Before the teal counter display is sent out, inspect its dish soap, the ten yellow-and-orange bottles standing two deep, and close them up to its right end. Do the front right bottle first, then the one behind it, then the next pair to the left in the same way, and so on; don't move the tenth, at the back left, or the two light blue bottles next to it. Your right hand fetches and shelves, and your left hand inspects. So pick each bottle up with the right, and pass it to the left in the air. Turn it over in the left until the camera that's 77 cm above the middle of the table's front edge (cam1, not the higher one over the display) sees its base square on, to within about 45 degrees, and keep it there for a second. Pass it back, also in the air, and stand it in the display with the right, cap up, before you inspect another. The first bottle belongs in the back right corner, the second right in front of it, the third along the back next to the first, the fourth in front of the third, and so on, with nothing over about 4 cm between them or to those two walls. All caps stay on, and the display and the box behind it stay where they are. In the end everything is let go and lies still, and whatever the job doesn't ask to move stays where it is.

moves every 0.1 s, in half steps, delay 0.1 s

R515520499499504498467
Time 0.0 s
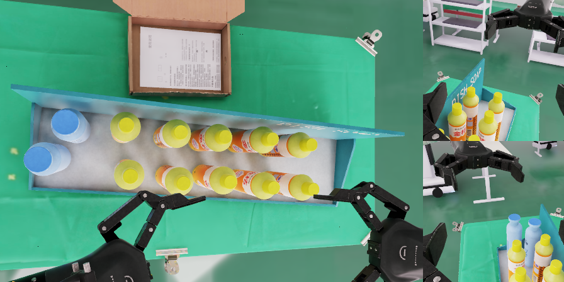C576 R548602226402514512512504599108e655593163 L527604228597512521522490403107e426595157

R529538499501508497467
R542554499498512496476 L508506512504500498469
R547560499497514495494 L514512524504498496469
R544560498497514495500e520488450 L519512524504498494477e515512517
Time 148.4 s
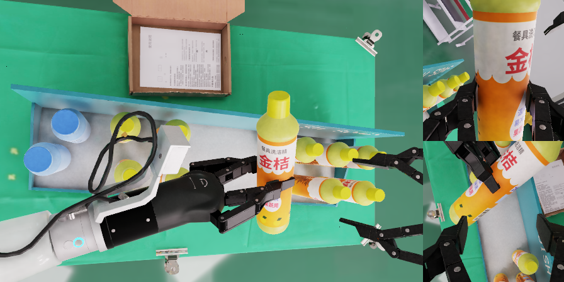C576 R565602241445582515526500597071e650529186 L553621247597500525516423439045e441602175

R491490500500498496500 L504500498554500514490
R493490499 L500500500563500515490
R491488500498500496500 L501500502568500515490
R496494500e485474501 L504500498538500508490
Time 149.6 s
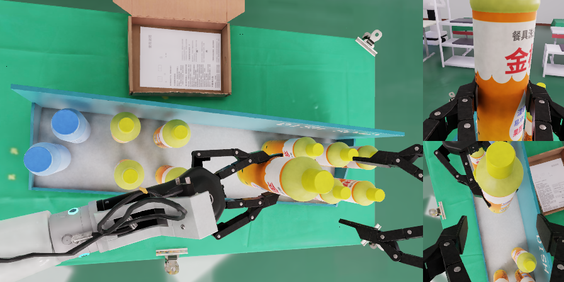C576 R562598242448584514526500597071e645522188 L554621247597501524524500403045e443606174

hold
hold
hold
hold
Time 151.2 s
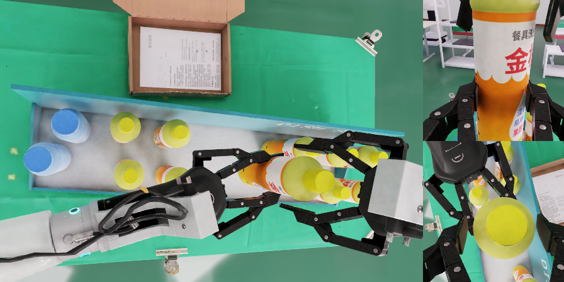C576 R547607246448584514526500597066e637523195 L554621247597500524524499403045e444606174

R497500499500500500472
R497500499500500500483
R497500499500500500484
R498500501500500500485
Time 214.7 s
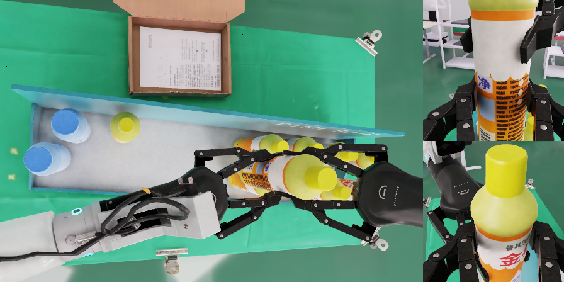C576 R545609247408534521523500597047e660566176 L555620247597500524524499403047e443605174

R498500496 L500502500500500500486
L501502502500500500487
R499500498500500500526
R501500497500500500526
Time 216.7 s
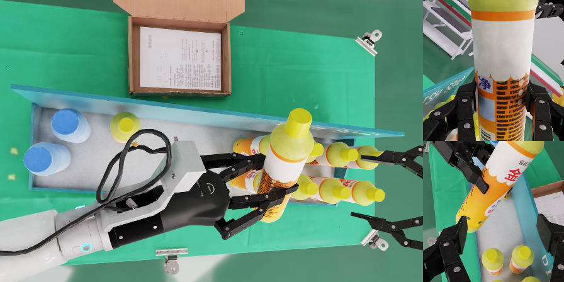C576 R572607242425564517524503597072e661549177 L555621247597500524517431429045e442603176

R496498500496498460500 L495500503399500477490
R493498499496498460500 L495500503399500477490
R488498499497498462500 L494500505406500477490
R488500499496498466500e433420540 L495500503411500479490
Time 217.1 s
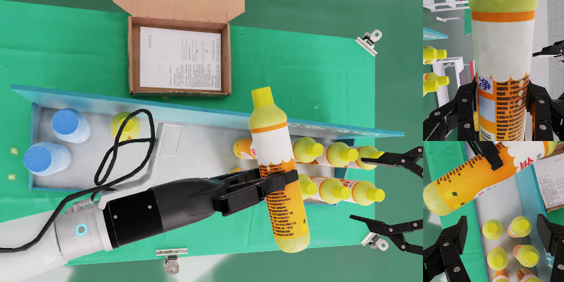C576 R572607241445583513526502597072e652536186 L555622246597500524500400500045e440600177

R489502501497498477500e447436524 L496498502439500486490
R491498504498500479500 L496498502434500484490
R493500504497502477500 L496502502406500477490
R495500503499498485500 L496502502414498480490
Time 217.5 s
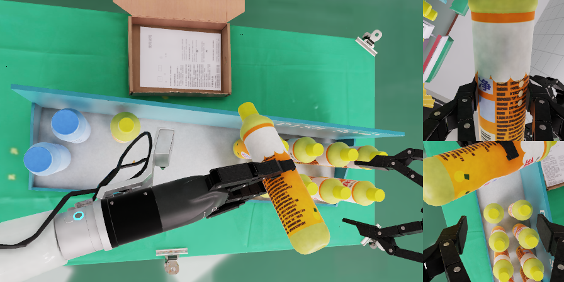C576 R570607240461591510526501597072e642524192 L555622246597500523486419557045e439598179

R498502505501498493500e481472498 L496500504428498485490
R504504504e494480492 L496500502462500492490
R502498508 L495500503493500499490e501504497
R504500507
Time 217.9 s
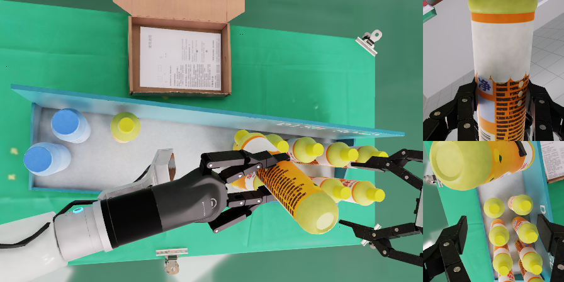C576 R569607240465593509525500597072e637519193 L555621247597500524479451584045e438595179

R504502507 L502506495
R504502503 L504508494
L502504495
hold
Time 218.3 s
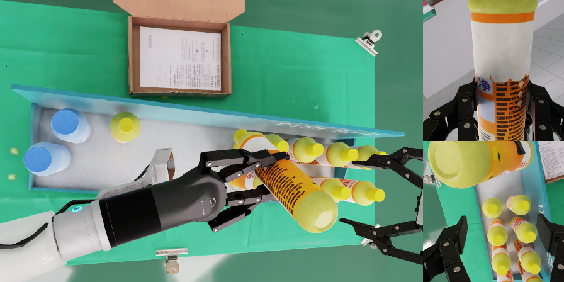C576 R569607240465593509525500597072e636519193 L555621247597500524479451585045e438596179

hold
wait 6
L500500500533500508490
L500500500563500515490
R497500499 L500502500581500520490
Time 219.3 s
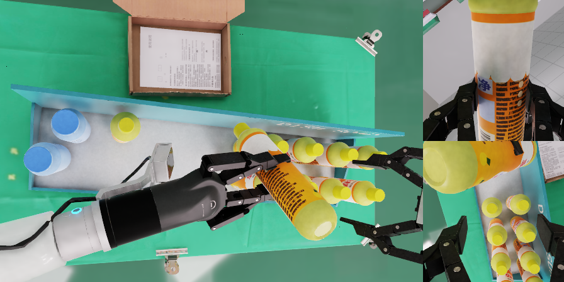C576 R569607240465593509526500597072e636519193 L555621247597500524482436574045e438597178

R497498499500502500500 L503504496597500525490
R495494498499506498500e490474489 L504504498602500525490
R492490497499510498500e485466487 L504504498602500525490
R486480498500512496500 L504504498602500525490
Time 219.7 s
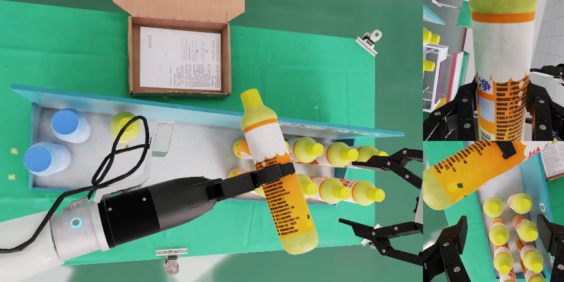C576 R569607240466594510529501596072e635516192 L554621247597500525498400510045e440600177

R483478497499514494500 L504502496600502526490
R482478495499512494500 L504504496595502524490
R484482495499510494500 L504502498584500521490
R488486495498508496500 L505502497558500514490
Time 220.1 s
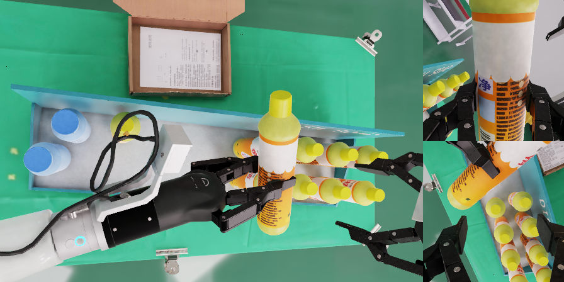C576 R566603239470595512539500592072e631510191 L554621247597501524516422439045e441602175

R491488496498508496500 L504502498551500513490
R492490497498510496500 L504502498561500514490
R489490496500508496500 L504500498563500515490
R494492496 L505502497541502511490
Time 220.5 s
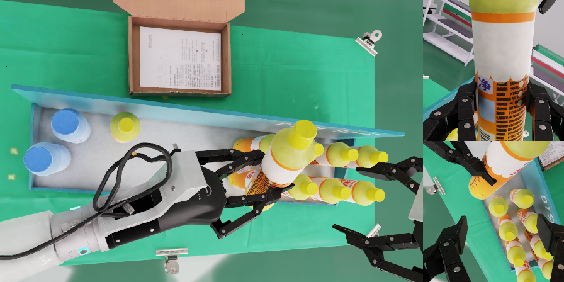C576 R564601239473595513545500589072e627507190 L554621247597500525523460411045e442604174

R494492496499504498500 L504500500544502512490
R495492498499506498500 L504498503563500515490
R495496498 L502496504539500507490e511514495
L504502498507500501490
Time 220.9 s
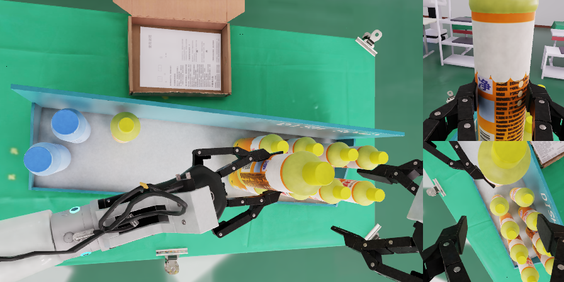C576 R563599238475596514548500588072e625505190 L554621248597501524524498403045e443606174

L505502497
hold
L500502504
L498502505
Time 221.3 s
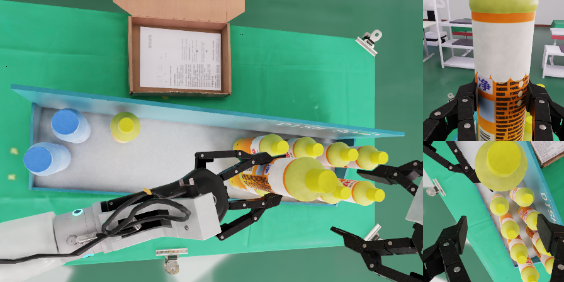C576 R563599238475596514548500588072e624505190 L555621247597500524524499403045e444607173

hold
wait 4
R485522510
R471544519
R461548524
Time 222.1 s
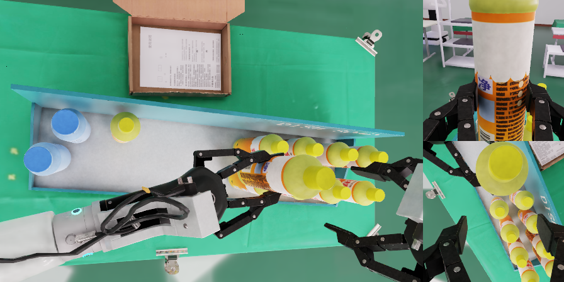C576 R560601240475596514549499587072e623505191 L554621247597500525525499403045e444607173

R453540526
R453528526
R457518521
R473510513
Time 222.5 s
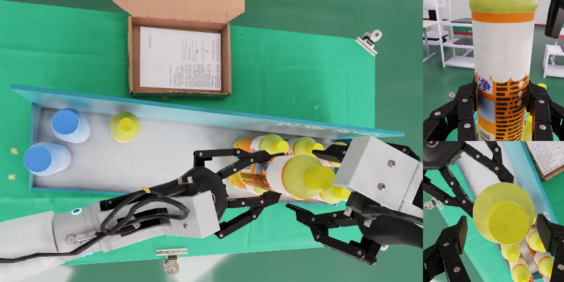C576 R551608245475596514549500587072e616508197 L554621247597500525525499403045e444607173

R487506504
R496504502500500500460
R498502501500500500460
R500502500498500501472
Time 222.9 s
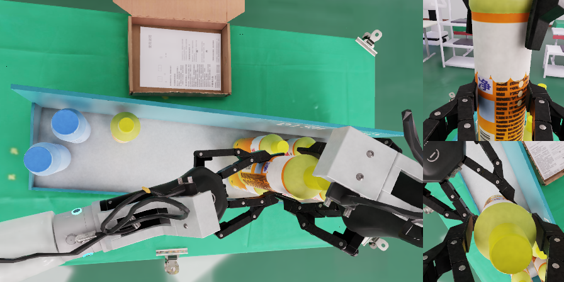C576 R549609246475596514548499588056e612509199 L555621247597500525525499403045e444607173

R500502500498500501483
R499502498500500500484
R499502498500500500484
hold
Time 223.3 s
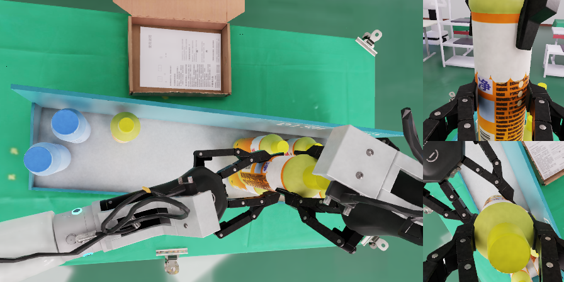C576 R549609247475596514548500587049e612509199 L555622247597501525525499403045e444607173

L498498501500500500532
L497498499500500500532
L490502498500500500524
R500496504 L482518495499500503507
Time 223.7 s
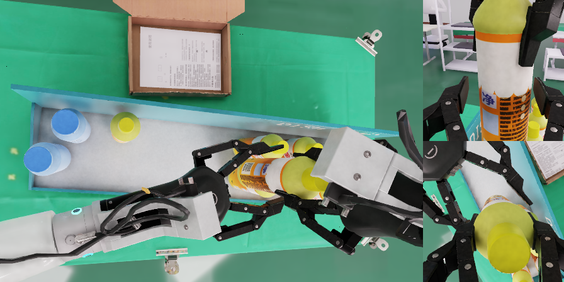C576 R549610246475596513548500588048e612509199 L555619247597499524524500403072e444607173

R499516512499504498490 L455514491
R498536519499510498490 L433510486
R498540514499508498490 L437514489
R498548514498508496490 L448492490
